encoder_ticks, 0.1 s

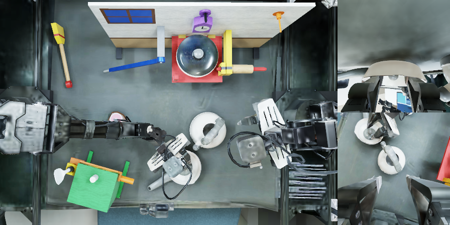R joints 6 -34 34 1 66 -13, -34 -208 239, -5 39 -92, 94 32 9, 40. L joints -4 35 14 -99 34 131, -165 -69 24, -61 -56 -56, 65 -76 6, 41. Camera 1 2 868, 2 -2 -100, 1 -100 2
2114,1657,2440,2056,2800,1900,40,1997,2445,2204,922,2429,3539,41

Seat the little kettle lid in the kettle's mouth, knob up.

2114,1657,2440,2056,2800,1900,41,1998,2444,2202,927,2429,3537,35
